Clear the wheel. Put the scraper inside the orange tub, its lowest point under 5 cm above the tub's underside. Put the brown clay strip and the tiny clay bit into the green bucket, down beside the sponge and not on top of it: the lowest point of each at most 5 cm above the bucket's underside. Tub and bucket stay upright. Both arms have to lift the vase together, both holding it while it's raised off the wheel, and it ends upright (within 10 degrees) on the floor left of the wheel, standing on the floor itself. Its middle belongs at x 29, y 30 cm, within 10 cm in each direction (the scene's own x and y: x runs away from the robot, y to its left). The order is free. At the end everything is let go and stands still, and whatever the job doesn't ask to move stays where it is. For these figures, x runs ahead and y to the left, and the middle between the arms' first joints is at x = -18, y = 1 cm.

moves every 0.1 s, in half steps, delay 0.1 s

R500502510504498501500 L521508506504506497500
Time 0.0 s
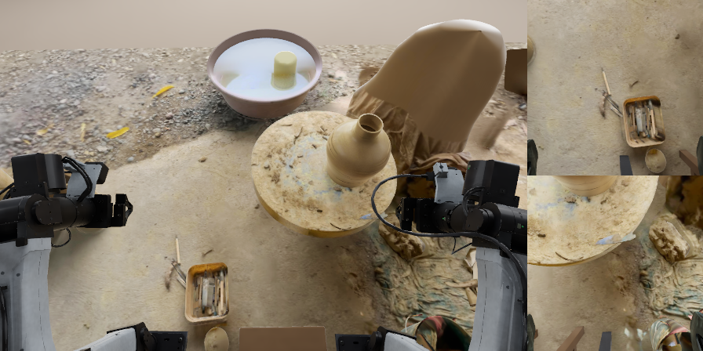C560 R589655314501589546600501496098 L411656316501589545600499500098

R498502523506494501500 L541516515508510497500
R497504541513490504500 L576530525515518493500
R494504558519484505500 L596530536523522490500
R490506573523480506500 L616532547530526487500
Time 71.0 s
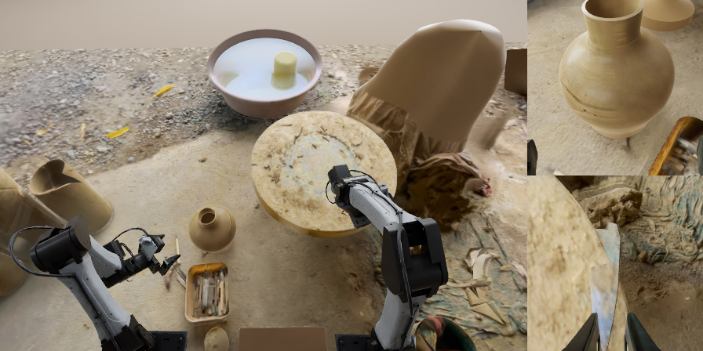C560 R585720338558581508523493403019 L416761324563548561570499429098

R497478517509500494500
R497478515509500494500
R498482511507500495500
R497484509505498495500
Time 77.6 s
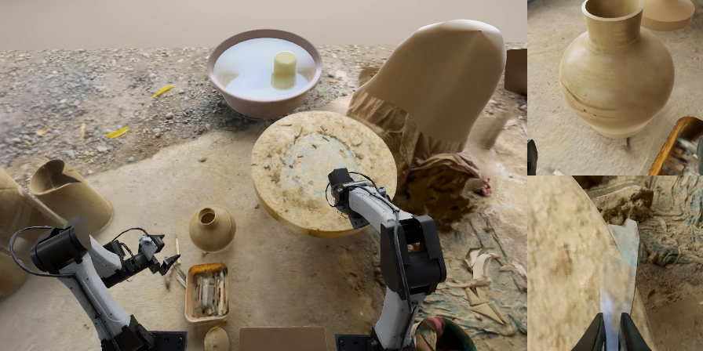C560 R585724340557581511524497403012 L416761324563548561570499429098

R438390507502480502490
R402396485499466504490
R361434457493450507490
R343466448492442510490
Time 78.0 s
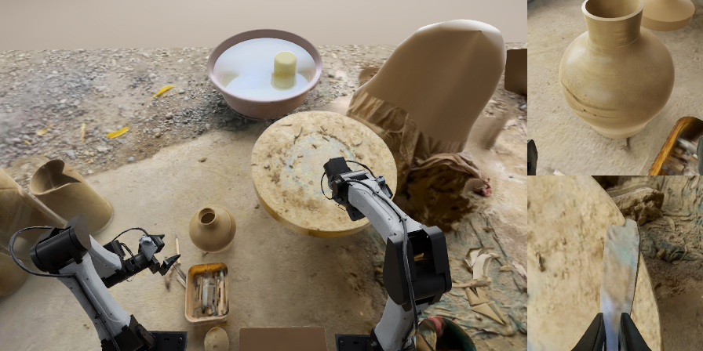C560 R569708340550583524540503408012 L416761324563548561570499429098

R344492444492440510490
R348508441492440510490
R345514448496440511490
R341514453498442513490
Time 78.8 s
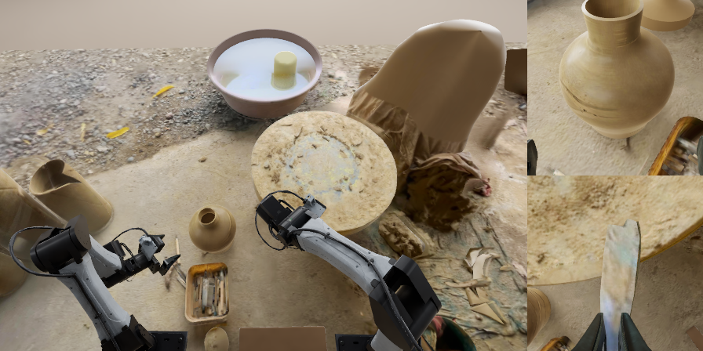C560 R522711322518590541583508445012 L416761324563548561570499429098

R341572461498444514490
R343586461498444513490
R345594462500446514490
R345598462501448516490
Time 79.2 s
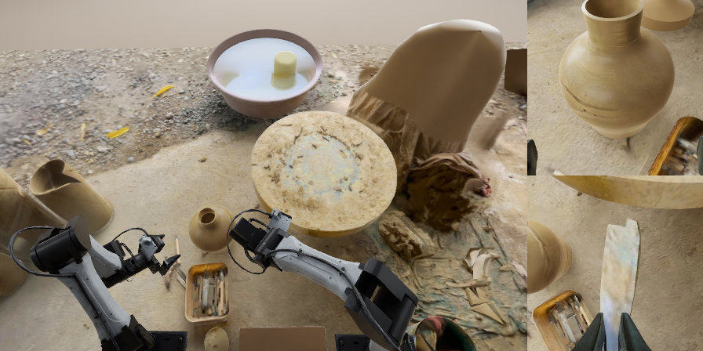C560 R497724313498591541595514471012 L416761324563548561570499429098

R347606464501450516490
R348610468501450518490
R349612472503454520490
R349612474504456522490
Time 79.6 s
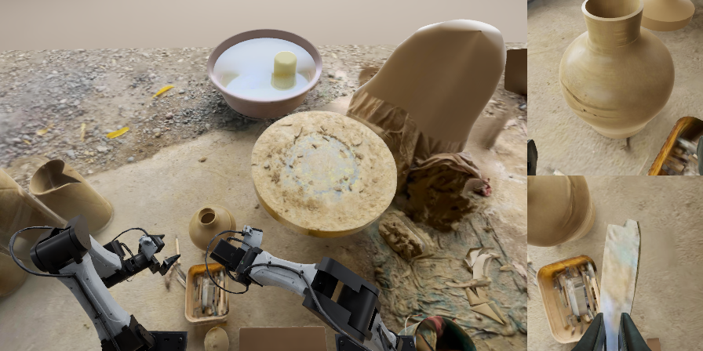C560 R479743305485592535598518492011 L416761324563548561570499429098

R357618474506460521490
R368628474505464519490
R386640475505470517490
R401648477505474515490
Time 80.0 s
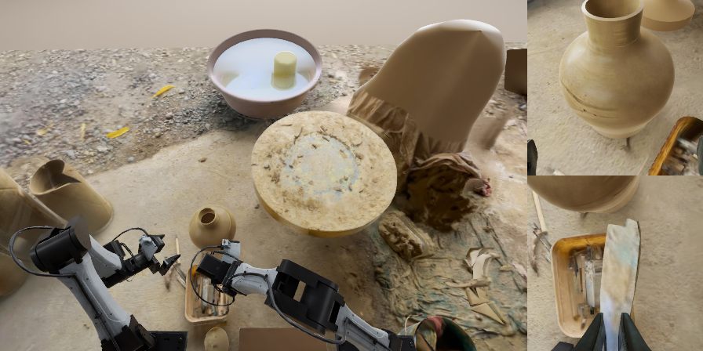C560 R463765301475592531597524507011 L416761324563548561570499429098

R422636481506480513490
R436620485506486511490
R449592489508490511490
R456572491508492509490
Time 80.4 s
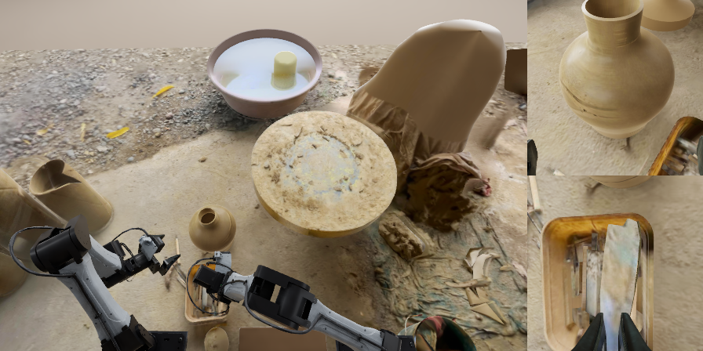C560 R457783298471591529596527512011 L416761324563548561570499429098

R464552494508494509490
R473542495505494507490
R481532497505496505490
R485526497505496503490
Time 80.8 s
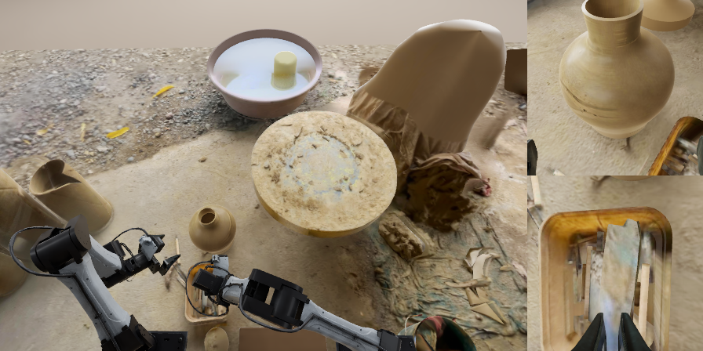C560 R454787298469590530595529513011 L416761324563548561570499429098

R487522496504496501490
R489520496504496501490
R491520495
R493524493
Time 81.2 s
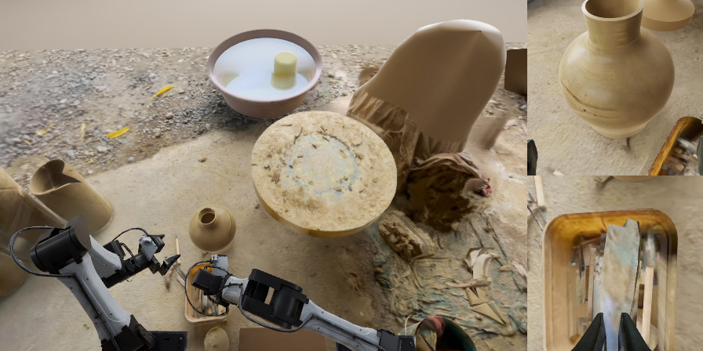C560 R453787298468590530595530513011 L416761324563548561570499429098

R493524493
R493522493
R495522493
R495524493
R495524493
R495524493
R495524493
R495524493
R497520494
R497512496
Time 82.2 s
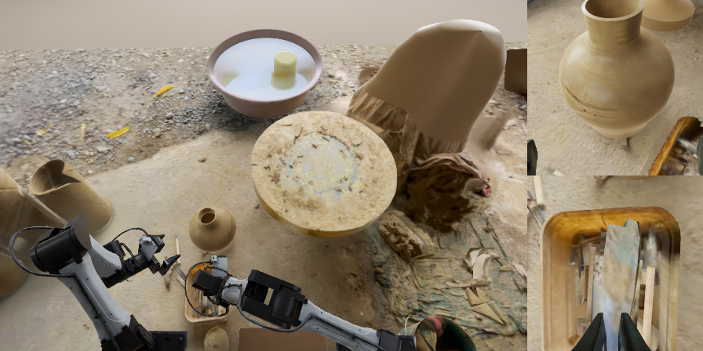C560 R453790297468590530595529514011 L416761324563548561570499429098

R494500503
R493494507
R493494507
R495496507
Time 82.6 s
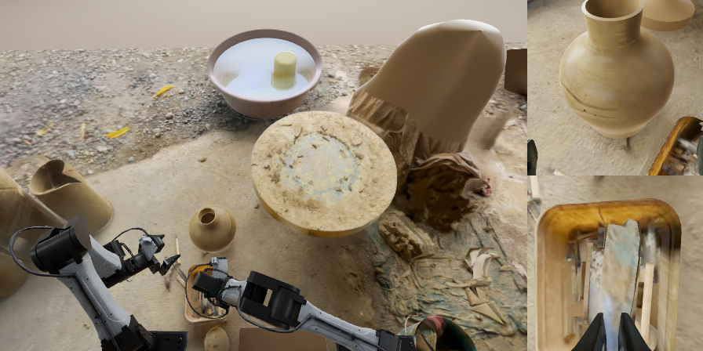C560 R453790297468590530595529514011 L416761324563548561570499429098

R495496505
R497496505
R497496507
R497496507
R497496505
R496512503
R494528499
R491554495506500499490
R494572491506500497490
R496580490506500497490
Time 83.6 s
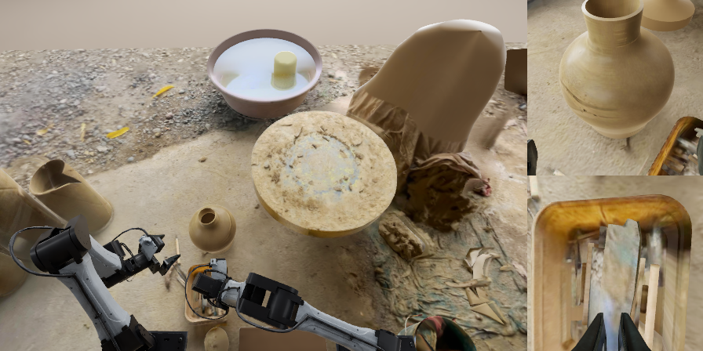C560 R451799295467590530594529516011 L416761324563548561570499429098

R499578494506502497490
R498564502506504499490
R497550509506504501490
R498534511504504501490
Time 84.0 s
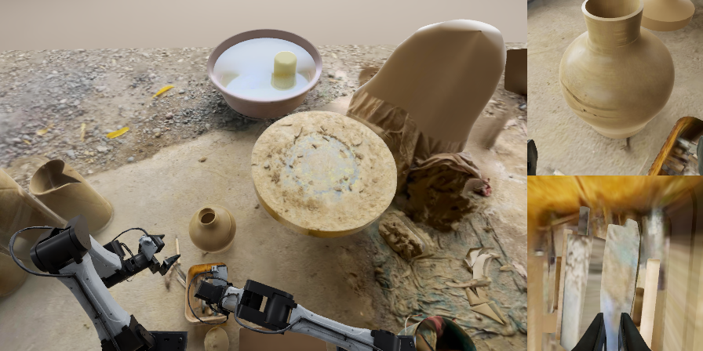C560 R452811294468590530595528517011 L416761324563548561570499429098

R498526511504504501490
R498518511
R499512508
R503508508
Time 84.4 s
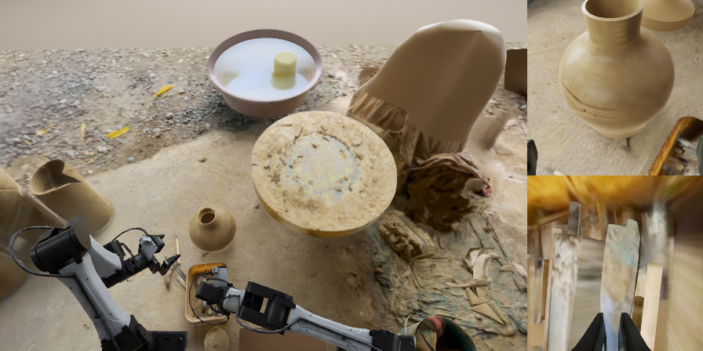C560 R451814294467589531594529517011 L416761324563548561570499429098

R503504508
R503500508
R501500508
R503500508
R503500508
R505500507
R505500507
R505500507
R505500507
R505500507
R505500505
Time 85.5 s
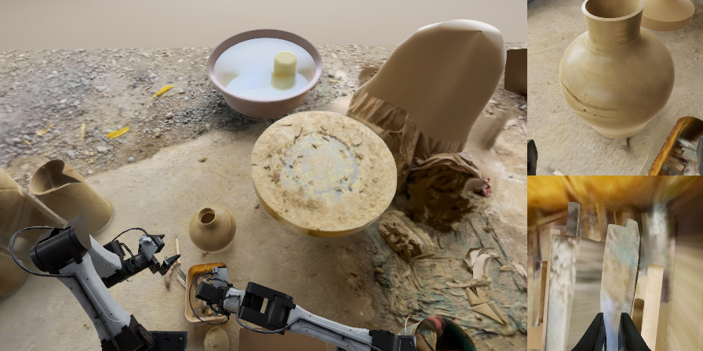C560 R451814294468589532594528516011 L416761324563548561570499429098

R503500506
R503502504
hold
hold
